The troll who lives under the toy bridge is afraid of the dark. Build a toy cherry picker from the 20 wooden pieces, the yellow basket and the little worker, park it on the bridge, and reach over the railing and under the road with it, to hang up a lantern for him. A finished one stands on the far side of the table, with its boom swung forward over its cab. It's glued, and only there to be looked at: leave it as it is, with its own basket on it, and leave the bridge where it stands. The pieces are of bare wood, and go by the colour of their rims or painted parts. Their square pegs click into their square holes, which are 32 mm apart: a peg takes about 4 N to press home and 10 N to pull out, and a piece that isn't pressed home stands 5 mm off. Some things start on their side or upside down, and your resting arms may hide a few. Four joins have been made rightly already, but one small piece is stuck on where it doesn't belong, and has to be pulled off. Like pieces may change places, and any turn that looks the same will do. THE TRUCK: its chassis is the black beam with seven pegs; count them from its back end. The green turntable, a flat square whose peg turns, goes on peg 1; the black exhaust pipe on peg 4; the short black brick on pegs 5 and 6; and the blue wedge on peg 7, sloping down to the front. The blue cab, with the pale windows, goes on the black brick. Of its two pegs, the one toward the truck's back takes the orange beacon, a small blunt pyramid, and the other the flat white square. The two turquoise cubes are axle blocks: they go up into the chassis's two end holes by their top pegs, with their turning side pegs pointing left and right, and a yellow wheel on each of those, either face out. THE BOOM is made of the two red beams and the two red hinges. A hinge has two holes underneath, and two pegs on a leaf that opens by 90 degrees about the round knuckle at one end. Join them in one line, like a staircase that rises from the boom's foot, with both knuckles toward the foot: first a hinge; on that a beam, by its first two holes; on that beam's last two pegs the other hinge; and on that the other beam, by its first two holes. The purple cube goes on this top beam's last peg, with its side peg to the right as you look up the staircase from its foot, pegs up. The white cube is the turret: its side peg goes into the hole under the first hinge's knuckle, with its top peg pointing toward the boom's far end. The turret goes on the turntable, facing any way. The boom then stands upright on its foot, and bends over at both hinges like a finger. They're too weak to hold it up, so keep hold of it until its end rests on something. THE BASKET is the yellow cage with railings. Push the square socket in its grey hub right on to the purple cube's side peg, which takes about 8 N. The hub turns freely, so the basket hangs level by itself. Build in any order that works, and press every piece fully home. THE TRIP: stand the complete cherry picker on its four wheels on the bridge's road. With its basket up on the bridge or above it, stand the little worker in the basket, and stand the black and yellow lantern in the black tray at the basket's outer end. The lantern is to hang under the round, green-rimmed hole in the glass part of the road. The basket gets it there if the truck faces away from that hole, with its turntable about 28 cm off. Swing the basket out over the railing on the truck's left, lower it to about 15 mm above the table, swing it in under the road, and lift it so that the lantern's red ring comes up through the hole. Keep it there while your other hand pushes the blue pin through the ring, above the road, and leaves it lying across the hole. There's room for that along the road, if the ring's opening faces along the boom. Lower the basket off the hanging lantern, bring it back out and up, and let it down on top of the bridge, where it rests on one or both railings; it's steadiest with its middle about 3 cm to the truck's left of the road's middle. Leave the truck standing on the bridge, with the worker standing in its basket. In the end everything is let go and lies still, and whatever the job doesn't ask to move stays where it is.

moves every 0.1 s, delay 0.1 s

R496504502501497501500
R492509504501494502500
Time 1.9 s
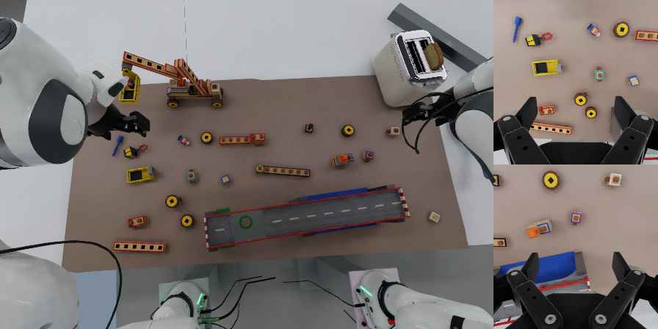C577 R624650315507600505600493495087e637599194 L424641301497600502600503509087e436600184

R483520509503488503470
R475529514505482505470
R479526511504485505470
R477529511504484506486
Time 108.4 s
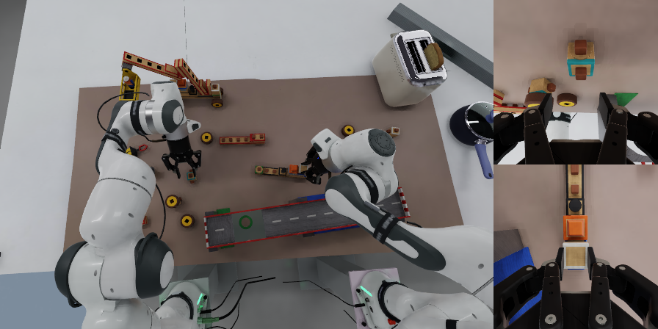C577 R554704293474596503511500599031e628600195 L445715287507572431599502512057e436623224

L507504509498497497500
L508502509498498497500
L509500510499498497500
L509499510499498497500
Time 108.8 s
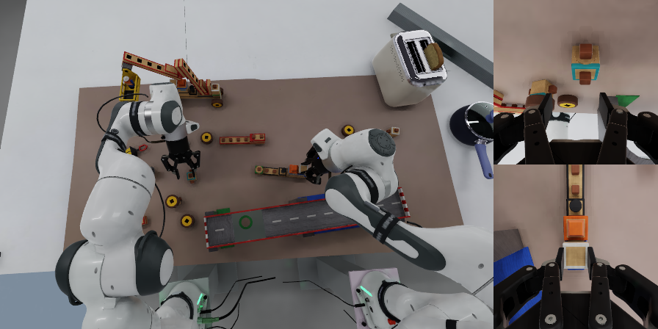C577 R554704293474596503510500600031e628600195 L444716286507571430599503513057e435624225

L509498510499498496500
L509499510499498496500
L507499509499499497500
L504498508
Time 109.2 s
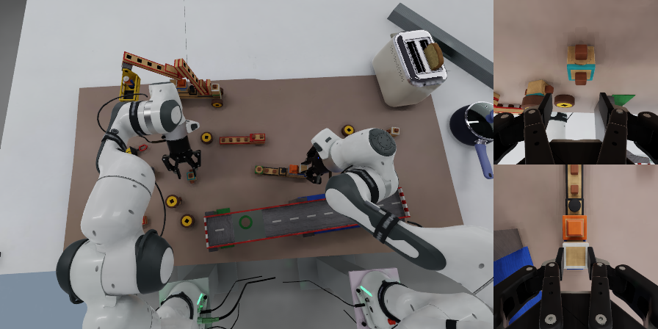C577 R554704294474596503510499599031e628600195 L445716287509571430599501515057e435625226

L503498507
L502497504
L501497502
L500497500
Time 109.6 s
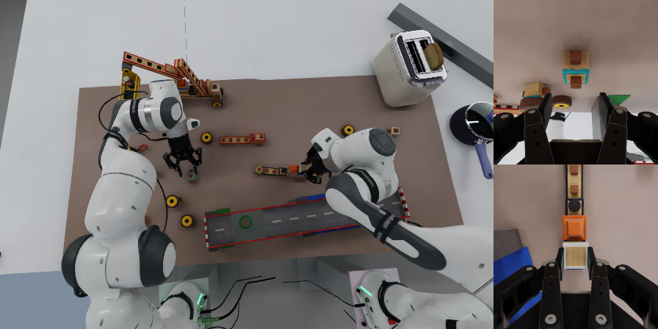C577 R554704294474596503510499599031e628600195 L446717289511570430599500515057e435627228

L499498498
L499499498
L499500498
L499500498
L499500498
L499500498
L500500498
L500500498
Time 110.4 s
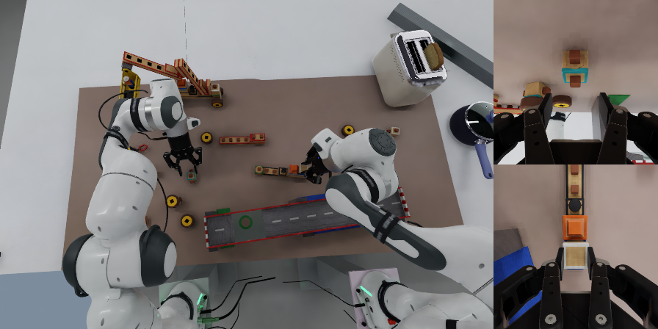C577 R554704294474596503510500600031e628600195 L446716290511570430599500515057e436627228

L500500498
L500500498
L500499498
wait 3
R501501500
R501502499
R501502499
R500503499
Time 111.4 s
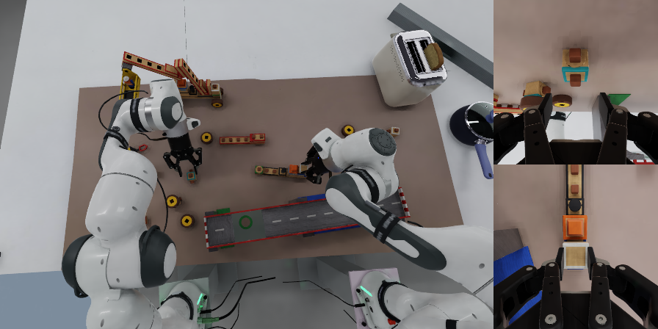C577 R554704294474596503510500599031e628600195 L446716289511570430599500515057e436627228

R500504499
R499504499
R500504499 L500502501
R500504499 L500502501
R500504500 L500502501
R500504500
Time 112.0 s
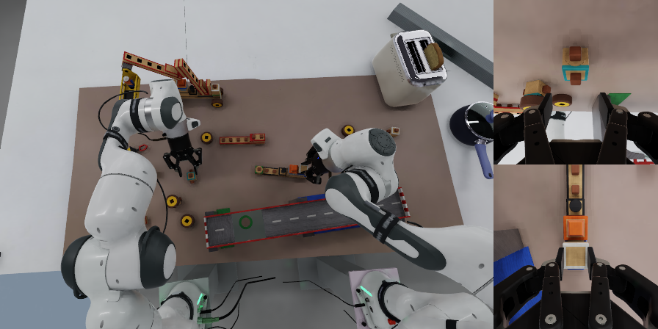C577 R554704293474596503510500600031e628600195 L446716289511570430599500515057e436627227

R500504500
R500503500
hold
hold
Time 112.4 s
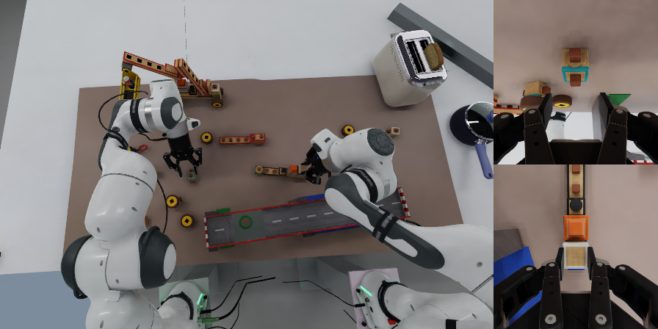C577 R554705293474597502510500600031e628600195 L446716289511571430599500515057e436627227

hold
hold
R500501500
hold
R500502500
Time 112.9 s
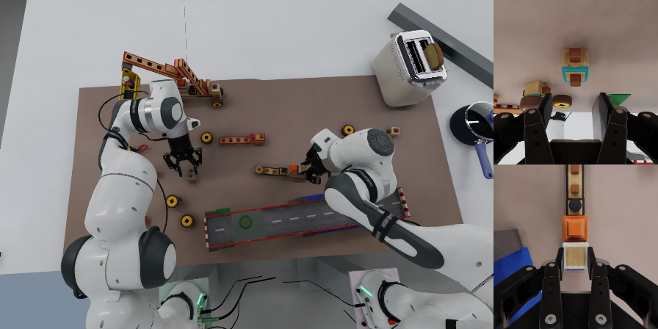C577 R554705294474596503510500600031e628600195 L446716289511571430599500515057e436627227

hold
hold
R500501499
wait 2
R500501499
hold
R500502499
R500502499
R501503499
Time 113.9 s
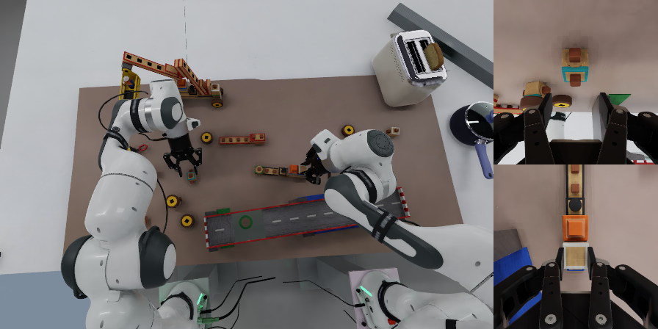C577 R554705293474596503510500599031e628600195 L446716289511571430599500515057e436627227

R501503498
R501503498
R502503498
R502502499
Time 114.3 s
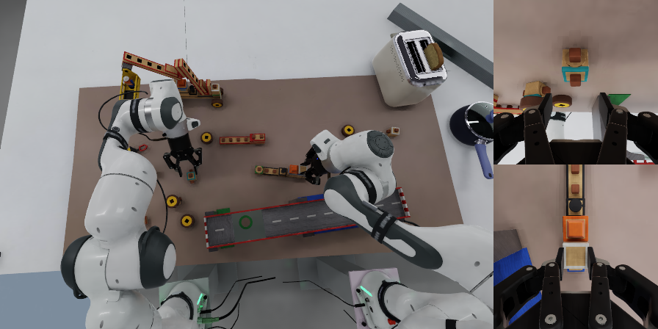C577 R554706293474596503510499599031e628600195 L446716289511571430599500515057e436627227

R501501499
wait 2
R501502500
R501504500
R501506500
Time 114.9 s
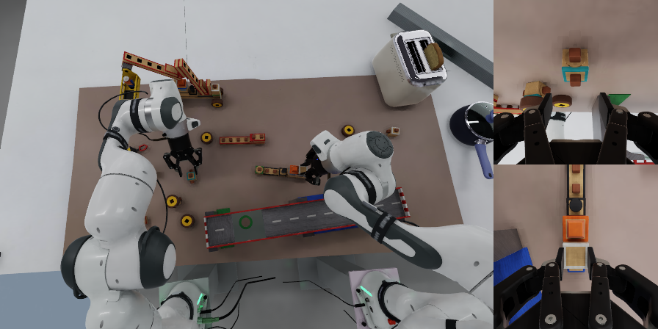C577 R554706293474596503510500600031e628600195 L446716289511571430599500515057e436627227

R501507500
R501509499499499499490
R501511498
R502513498
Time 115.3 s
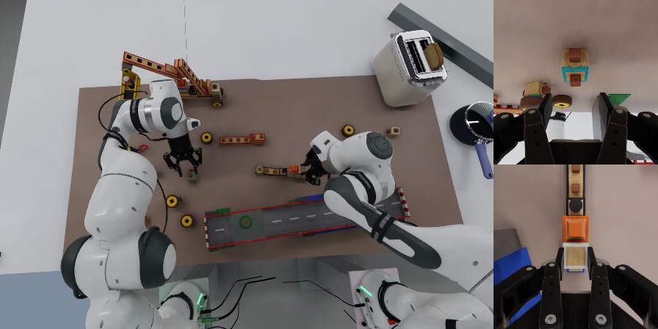C577 R554707293474596503510499600031e628600195 L446716289511571430599500515057e436627227

R502514498
R502515497
R503515496498500498490
R503513497
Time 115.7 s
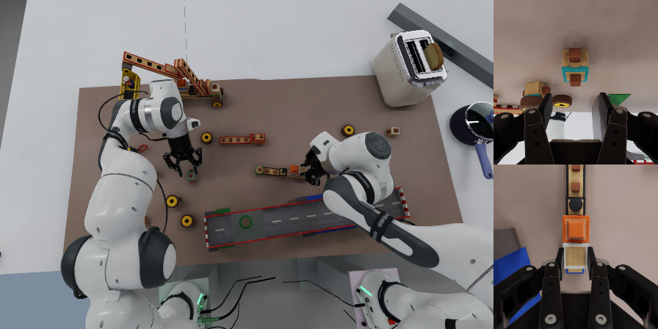C577 R554708293474596503509499600031e627600196 L446716289511571430599500515057e436627227

R503514496497500498490
R503514496497500498490
R503514496497500498490
R503514496497500498490
R503514496497500498490
R502510497498500499490
R501507499
R501504499499500500490
R500501500
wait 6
R500501500499500500517
R500501500499500500517
R500501500499500500517
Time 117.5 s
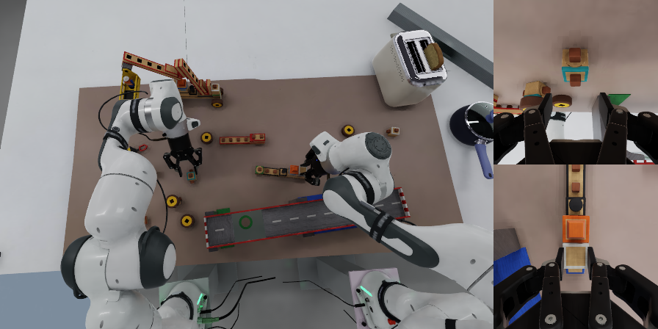C577 R554708293474596503510499600033e627600196 L446716289511571430599500515057e436627227

R500501500500500500512
hold
hold
R500498501
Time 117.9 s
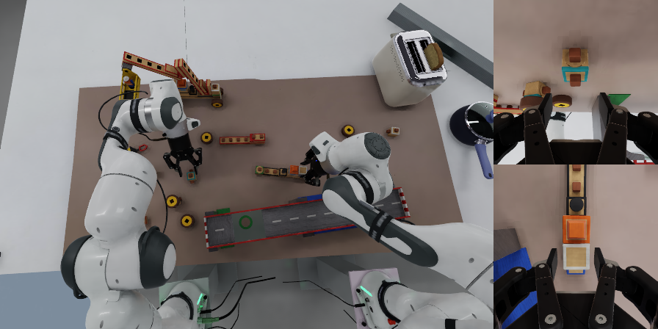C577 R554709293474596503510500600048e627600196 L446716289511571430599500515057e436627227

R500498501
R500498502
R500498501
R500498501
R500498501
R500498501
R500498501
R500498501
R500498501
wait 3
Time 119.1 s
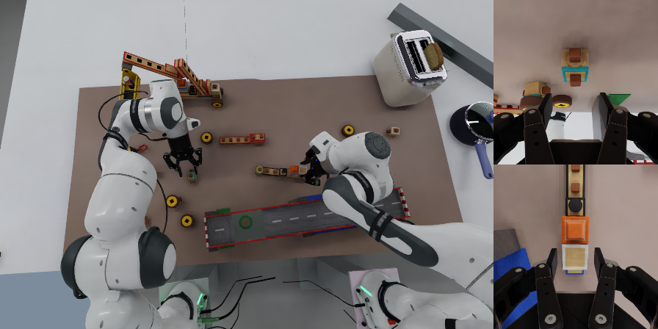C577 R554708293474596503510500600048e627600196 L446716289511571430599500515057e436627227

hold
L500504500
L500509500
L500515501500499500500
L499519501
L499520501
L499516501
